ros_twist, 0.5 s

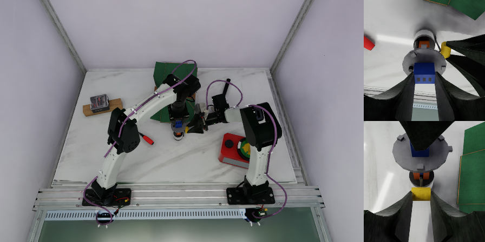R 308 -49 69, -17 97 -20, 99 17 -3, 27. L 307 2 136, 18 5 -98, 17 -99 -2, 30. Camera -184 -6 960, 51 -1 -86, -1 -100 0

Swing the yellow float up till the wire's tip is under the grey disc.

right_twist: {linear: {x: 0.001, y: 0.000, z: 0.000}, angular: {x: 0.00, y: 0.00, z: 0.00}}
right_gripper: {position: 0.000}
left_twist: {linear: {x: 0.000, y: 0.000, z: 0.000}, angular: {x: 0.00, y: 0.00, z: 0.00}}
left_gripper: {position: 0.000}
